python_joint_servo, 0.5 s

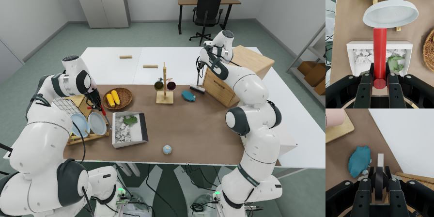R joints 1 28 7 -65 9 118 -55, 796 -238 333, 40 24 -89, 83 -50 24, 20. L joints 16 -28 -10 -124 -4 96 -94, 401 426 306, 0 0 -100, 97 24 0, 20. Camera -129 9 965, 63 3 -78, 3 -100 -2
right.servo_j([0.013, 0.485, 0.121, -1.130, 0.150, 2.057, -0.963])
right.gripper.move(0.020)
left.servo_j([0.282, -0.494, -0.182, -2.166, -0.076, 1.669, -1.644])
left.gripper.move(0.020)

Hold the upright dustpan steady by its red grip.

right.servo_j([0.035, 0.513, 0.113, -1.119, 0.131, 2.090, -0.980])
right.gripper.move(0.000)
left.gripper.move(0.000)
